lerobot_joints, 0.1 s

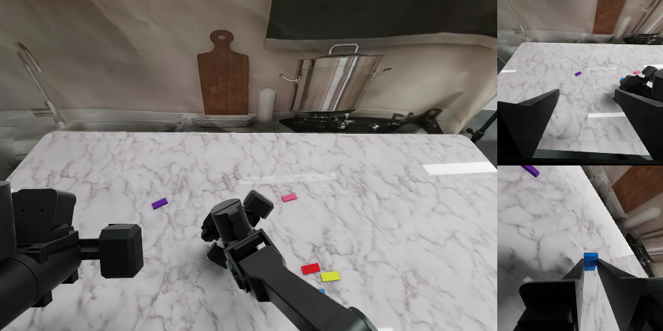R joints 32 121 76 6 19 -35, 501 18 63, 80 11 -59, 53 -58 62, 17. L joints -1 70 74 -45 -1 -1, 352 222 273, 75 1 -66, 2 -100 1, 85. Camera 165 -6 621, 68 -1 -73, -1 -100 0
{"right_j1.pos": 31.5, "right_j2.pos": 120.8, "right_j3.pos": 76.5, "right_j4.pos": 6.0, "right_j5.pos": 19.4, "right_j6.pos": -35.4, "right_grip.pos": 20, "left_j1.pos": -0.5, "left_j2.pos": 70.3, "left_j3.pos": 73.9, "left_j4.pos": -44.9, "left_j5.pos": -0.8, "left_j6.pos": -1.2, "left_grip.pos": 99}

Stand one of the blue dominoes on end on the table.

{"right_j1.pos": 32.3, "right_j2.pos": 121.4, "right_j3.pos": 72.9, "right_j4.pos": 13.2, "right_j5.pos": 20.1, "right_j6.pos": -21.9, "right_grip.pos": 16, "left_j1.pos": -0.5, "left_j2.pos": 70.3, "left_j3.pos": 73.9, "left_j4.pos": -44.9, "left_j5.pos": -0.8, "left_j6.pos": -1.2, "left_grip.pos": 99}
